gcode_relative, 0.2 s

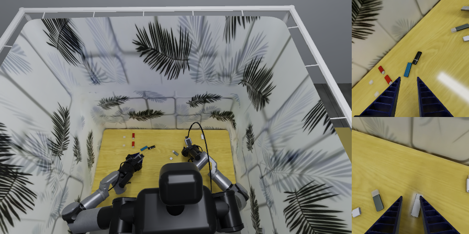R 462 -115 68, 69 24 -68, 34 -94 0, 34. L 401 212 119, 75 -41 -52, -64 -65 -42, 33. Camera -82 0 1422, 51 -4 -86, -7 -100 0

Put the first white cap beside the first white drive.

T1 G91 G1 X-28.2 Y42.8 Z-4.1 A0.1 B0.0 C10.3 S34.6
T2 G91 G1 X0.0 Y0.0 Z0.0 A0.0 B0.0 C0.0 S34.5
